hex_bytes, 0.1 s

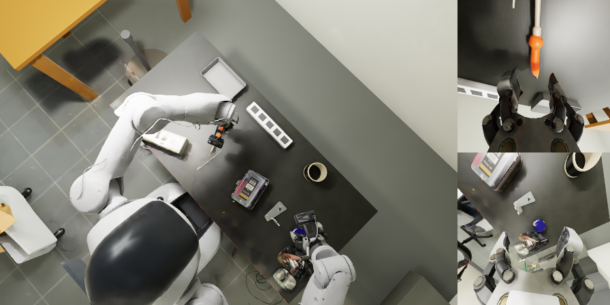R 294 1022 -165, -7 94 33, 97 -1 23, 99. L -29 1203 291, -1 100 -3, -92 1 39, 54. Camera 1275, 0 99 13, 100 0 0

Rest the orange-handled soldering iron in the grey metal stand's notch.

8008008008008008002AF80E80787E7F88008098D3
